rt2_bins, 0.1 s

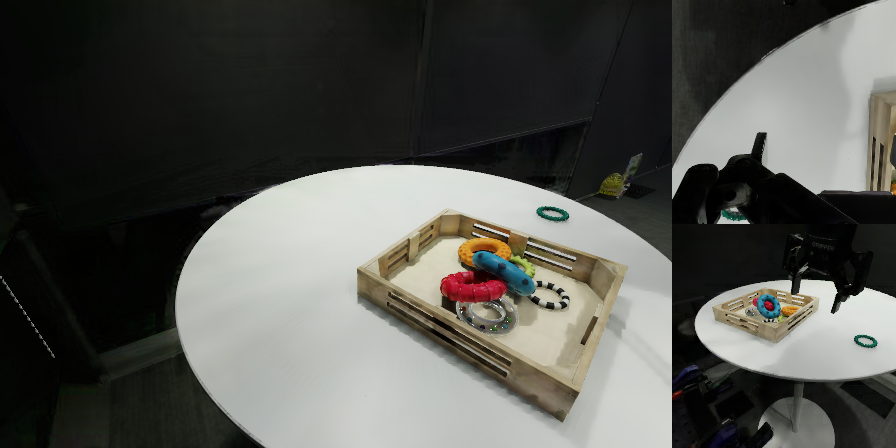R 419 -136 159, 3 16 -99, -14 98 15, 88. Camera 287 553 369, 77 -41 -49, -49 -87 -4

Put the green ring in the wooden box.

0 134 127 125 126 128 129 0
